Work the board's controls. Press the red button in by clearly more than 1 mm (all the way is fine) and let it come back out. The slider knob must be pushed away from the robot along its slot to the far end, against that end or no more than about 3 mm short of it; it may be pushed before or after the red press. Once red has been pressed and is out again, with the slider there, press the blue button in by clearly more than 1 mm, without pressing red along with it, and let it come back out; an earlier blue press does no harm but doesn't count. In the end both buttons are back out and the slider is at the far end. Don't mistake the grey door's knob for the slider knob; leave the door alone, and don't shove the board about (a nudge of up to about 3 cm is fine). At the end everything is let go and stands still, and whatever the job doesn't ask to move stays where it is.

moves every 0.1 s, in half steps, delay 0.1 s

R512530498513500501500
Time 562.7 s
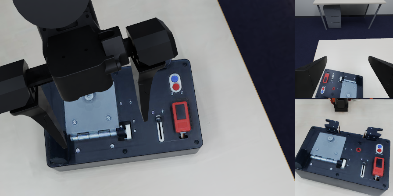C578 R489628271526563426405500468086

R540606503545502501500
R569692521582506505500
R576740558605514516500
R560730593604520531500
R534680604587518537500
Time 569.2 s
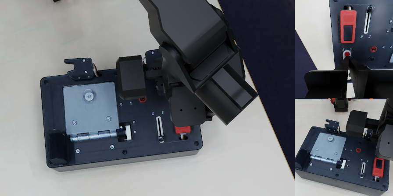C578 R511692303498600502401499488000

R497514512
R499516504
R500514500
R500510500
R500496500
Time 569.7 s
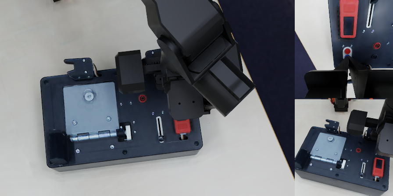C578 R511694305499600502401499488000

R499486502
R501476498498500499540
R501470498496500499540
R501470498494500500540
R500470500496500500540
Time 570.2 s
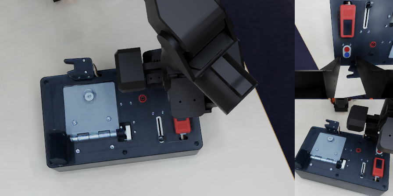C578 R511689304499600500401499488047

R501472498494500500538
R500470496494500498525
R499470497494500498500
R501468498494500500500
R501476498494500500500
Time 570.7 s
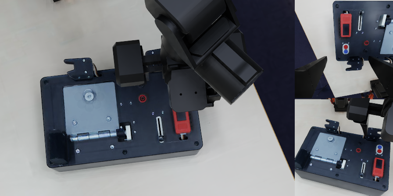C578 R511682304499600495401499488086

R501476498492500499500
R500474496492500499500
R501480498494500498500
R501492498
hold
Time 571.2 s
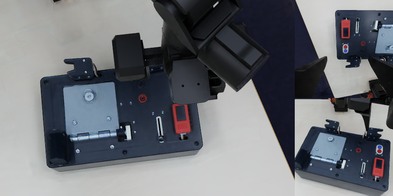C578 R511677303500600490401499488086

hold
hold
hold
hold
hold
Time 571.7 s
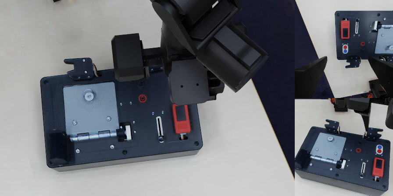C578 R511677303500600490401499488086

hold
hold
hold
hold
hold
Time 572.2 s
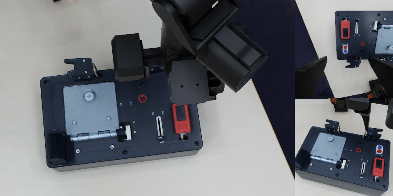C578 R511677303500600490401499488086

hold
hold
hold
hold
hold
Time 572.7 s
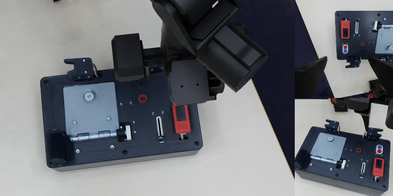C578 R511677303500600490401499488086

done
